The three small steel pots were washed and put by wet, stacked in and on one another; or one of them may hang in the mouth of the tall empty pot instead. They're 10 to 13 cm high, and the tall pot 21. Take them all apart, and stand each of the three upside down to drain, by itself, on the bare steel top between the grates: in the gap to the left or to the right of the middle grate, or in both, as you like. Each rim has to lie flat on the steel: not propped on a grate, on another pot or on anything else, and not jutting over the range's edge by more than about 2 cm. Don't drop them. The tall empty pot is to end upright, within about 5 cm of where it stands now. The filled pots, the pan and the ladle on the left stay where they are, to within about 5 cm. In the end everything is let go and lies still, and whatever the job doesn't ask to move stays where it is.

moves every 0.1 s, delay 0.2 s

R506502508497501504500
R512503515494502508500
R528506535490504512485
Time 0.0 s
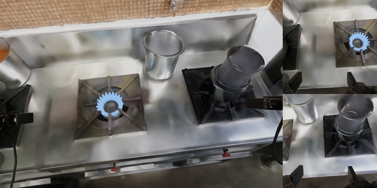C559 R588619314496586550600504502087e577572163 L406622304496588547600502506088e432575154

R540507554487505515485
R550509572484505517470
R557512585482504517484
R560514591481504516472
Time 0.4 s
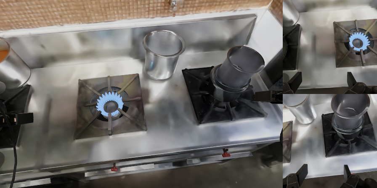C559 R599621324486589543598518495065e582561180 L406622304496588547600502506088e432575154

R561515593481503514485
R561513592481503513479
R561511590482503512491
R560509587483503511491
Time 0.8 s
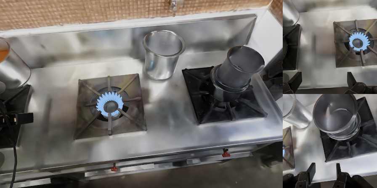C559 R616626347473592528593532484040e587550218 L406622304496588547600502506088e432575154

R560509585483503510500
R551508573487501507500
R543508561490500505500
R529505541494498502500
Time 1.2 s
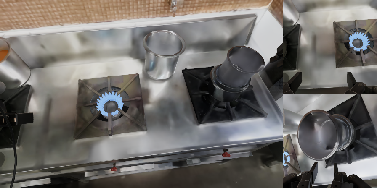C559 R629628365465592516589539474035e589553251 L406622304496588547600502506088e432575154

R516498524497498501500
R505492512
R499487506501498502500
R497486503502499503500
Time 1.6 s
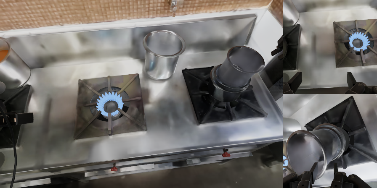C559 R637633375465593510589536472035e592563270 L406622304496588547600502506088e432575154

R498489502502499503500
R498492502502499503500
R497493502502499503500
R496493502502499503500
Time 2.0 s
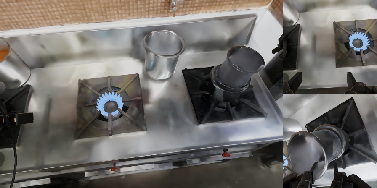C559 R637631375465593510589536473035e592564271 L406622304496588547600502506088e432575154

R496493502502499503500
R496493502502499503500
R496493502502499503500
R496493502502499503500
R498494502
R499495501
R500497500
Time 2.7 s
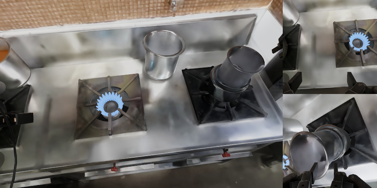C559 R636630376463592511588539473035e593564271 L406622304496588547600502506088e432575154

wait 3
R496509499
R493518497
R489530498
R486541499
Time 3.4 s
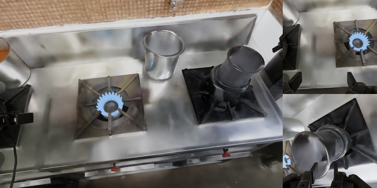C559 R636630376462592511588539474035e593564271 L406622304496588547600502506088e432575154

R484542501
R483539501
R484531500
R487525500
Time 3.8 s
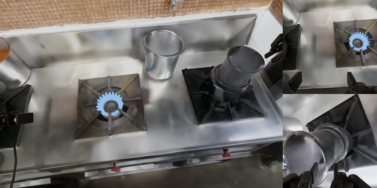C559 R632642376462592510588540474035e592564271 L406622304496588547600502506088e432575154

R491516499501501499465
R494509499501501499465
R497504499501501499466
R498502499502501499480
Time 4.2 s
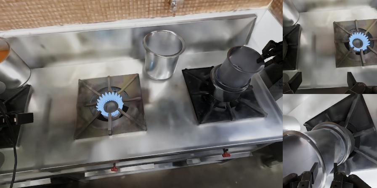C559 R630647377462592509588539474020e591564272 L406622304496588547600502506088e432575154

R498502499502501499487
R498502499502501499487
R498502499502501499487
R498502499
R498502498
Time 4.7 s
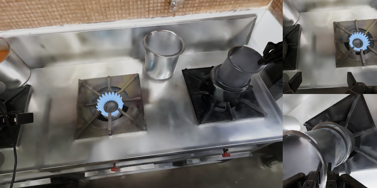C559 R630647377462592510588540474013e590564271 L406622304496588547600502506088e432575154

R498502498
R499502498
R499493499
R499483499
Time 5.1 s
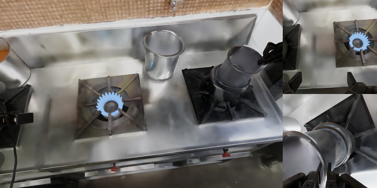C559 R629647377462592512588540474013e590563270 L406622304496588547600502506088e432575154

R499465499
R500448499
R501452498
R503463497497501499490
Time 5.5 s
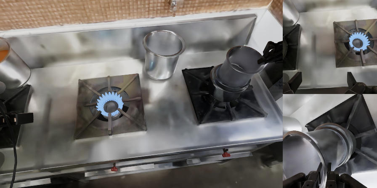C559 R628643377462591513588540475012e590562269 L406622304496588547600502506088e432575154

R504478496496501499490
R504489496495501498490
R504494496495501498490
R505494496495501498490
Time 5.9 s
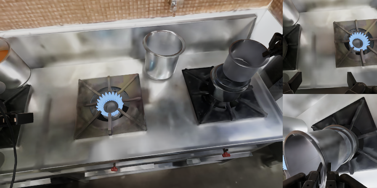C559 R628636377461591514588541476012e590561268 L406622304496588547600502506088e432575154

R505494496495501498490
R505494496495501498490
R505494496495501498490
R505494496495501498490
R505494498496501498490
R504495501
R504498502
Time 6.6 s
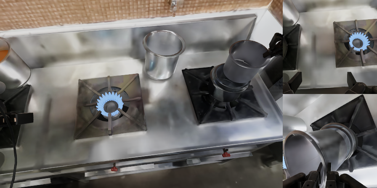C559 R628634376462592511588539474012e590561268 L406622304496588547600502506088e432575154

R504500502
R504502502
R503502502
R503502502
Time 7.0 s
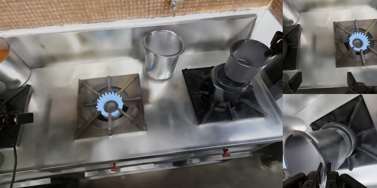C559 R629634376463592511588539474012e590561268 L406622304496588547600502506088e432575154

R503501501
R503501501
R503501501
R503501502
R503501502
R503501502
R502501501
R502500501
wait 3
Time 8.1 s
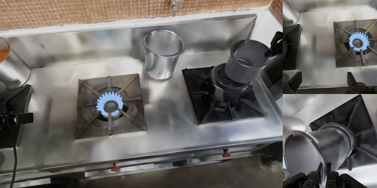C559 R629634376463592511588539474012e590561268 L406622304496588547600502506088e432575154

hold
hold
hold
hold
hold
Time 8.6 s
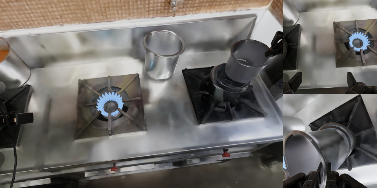C559 R629634376463592511588538474012e590562268 L406622304496588547600502506088e432575154

hold
hold
R489497494500499501490 L504502501499496494500
R478495489500497502490 L509503501498491487500
R456494477499495503490 L526512504495483477500
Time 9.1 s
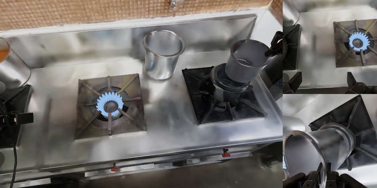C559 R629634376463592510588538474012e590561268 L406622304496588547600501507088e431574155

R436493466499493504490 L541519507493478468500
R418500454499492505490 L556527510489475464500
R407507447500491506490 L566534513486474463500
R406519444501492507490 L572540514484474465500
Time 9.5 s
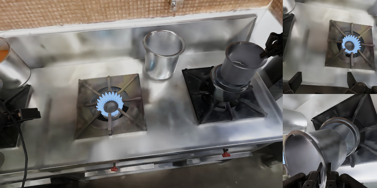C559 R618634372461592505589539478012e588558263 L415626305511589545593476526088e430571158

R408529442501492507490 L574542516483474467500
R412540441501493506490 L574545517482475469500
R417546441501493506490 L573547517480475470500
R421551441501494505490 L572549517479476472500
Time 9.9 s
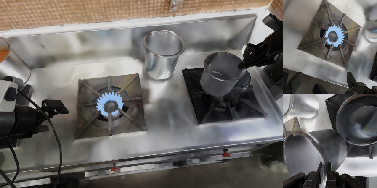C559 R593639359456590499589544485012e584552250 L437638309533587536570452553088e425563167

R424553442502494505490 L572551517477477473500
R427556442502494505490 L571552517476478475500
R429557443502494506490 L571554518474479476500
R434558446503494508490 L571553520473480477500
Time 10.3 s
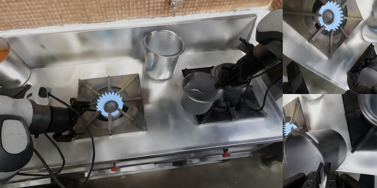C559 R570657343454589493589545491012e582549241 L461654312553580528536449578088e421553188

R440558449503494508490 L570553523472480478500
R458553461504496507490 L569554526471481479500
R473549472504498505490 L568557528471482480500
R486540484504500504490 L567556527471484481500
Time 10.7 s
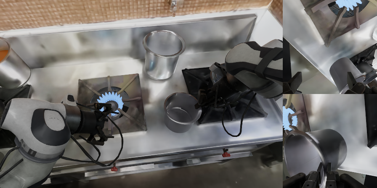C559 R555673331451587489587549495012e580548239 L480667315566572519511465593088e423548210

R493534491503501503490 L565555526470486481500
R495528494503501503490 L555546524477489486500
R494524495503500502490 L545537521484492490500
R494517495503500502523 L530521517491495494500
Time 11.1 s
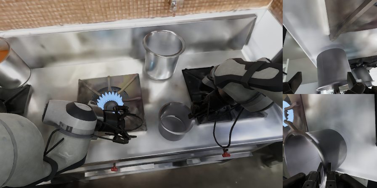C559 R553682329450586490586550496012e579549242 L498683319577563510494492599088e433550236

R494511494502500502523 L519507511496497496500
R494507494502500502523 L511497507498497497500
R494507494502500502514 L507492505499497497500
R494507494 L506492503499498498500
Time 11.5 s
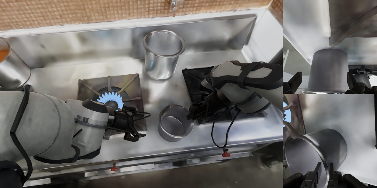C559 R553685329449586490586551496032e578549245 L504690323578562508491499600088e438555249

R494507494 L505492502499498498500
R495507493 L505492502499498498500
R495507493 L505493502
R497508492 L505493501
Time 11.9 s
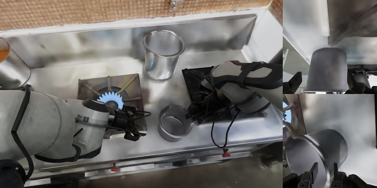C559 R553685329449585491586551496035e578549245 L504690323578562508490499600088e438555249

R498508492 L505493501
R498508492 L505493501
R498508492 L505493501
R505498493 L507494502499500498500
R513487494 L508496503500502498500
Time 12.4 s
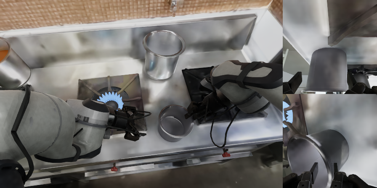C559 R552685329448585491585552497035e578549245 L504690323579561508490500600088e438555249

R518473496498506501500 L511500505500504499500
R521460496494511502500 L512505507500506500500
R519462496482524505516 L513511508499508501500
R518469497473536507516 L514516508499509502500
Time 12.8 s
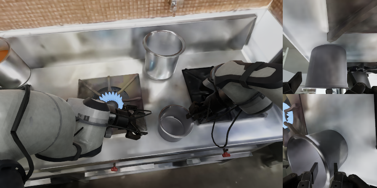C559 R555682329446584492584553493035e579549243 L507688324580560508491499600088e439555250

R519487497464543508537 L512517508499509502500
R519503498459546509525 L510517507499508502500
R518518498456547510536 L506513504499506502500
R519530498453546510523 L502510501499504502500
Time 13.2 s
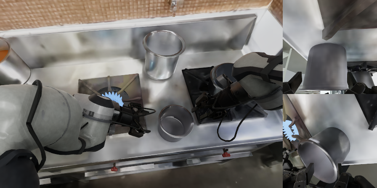C559 R559675329437577492568550447063e582549243 L510690327580560503497499600088e441557253

R515542498452542510515 L500507499499503501500
R511548499452539510508 L499505498499503501500
R501545507463528507500 L499504498499503501500
R493540513474518505500 L499504498499503501500
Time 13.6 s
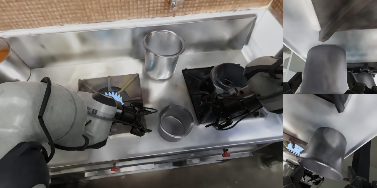C559 R563683327425566491530521407087e582553253 L511692327580560502498499600088e442559256

R492525513485509502500 L498504498499503501500
R493511510491504501500 L498504498499503501500
R497501506494502501500 L498504498499503501500
R499494504496502501500 L498504498499503501500
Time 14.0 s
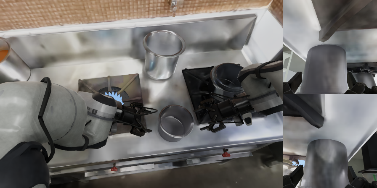C559 R561694329422562489517503401087e580559266 L511692327580560502498499600088e442559256

R500494502497502501500 L498504498499503501500
R500495500497502501500 L498504499
R500495499497502501500 L498503501
R500496499497502501500 L498502502
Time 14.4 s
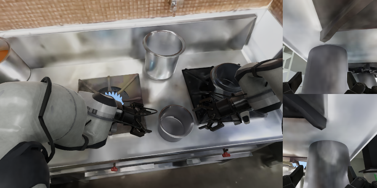C559 R561694331422562489517502401087e580560268 L511693327579561500501500600088e442559256

R500496499497502501500 L498501502
R500496499497502501500 L498500502
R500496499497502501500 L498499501
R500496499497502501500 L498499501
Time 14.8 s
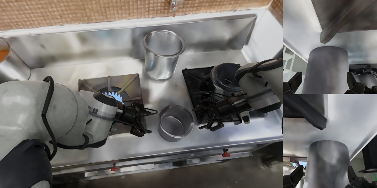C559 R561694331422562488516502401087e580560268 L512693327579561499501500600088e442559257

R500496499497502501500 L498499501
R501496500 L498499501
R502497500 L498499501
R502497500 L498499501
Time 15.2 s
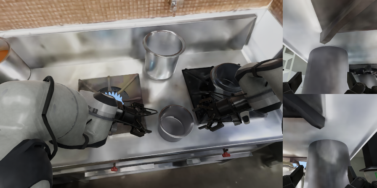C559 R560694330422561488515500401087e580560268 L512693327579561499501500600088e442560257

R501498500 L498499501
R501498500
R501498500
R501498500
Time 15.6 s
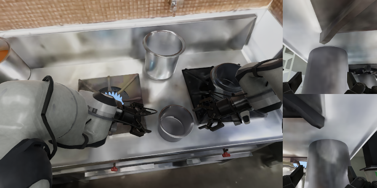C559 R560694330422561488515500401087e580560268 L511693327579561499501500600088e442560257

R501498500
R501498500
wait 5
R491513498 L511514500
R482527497 L522527500
R473535497 L533535500
R469542496 L540539502
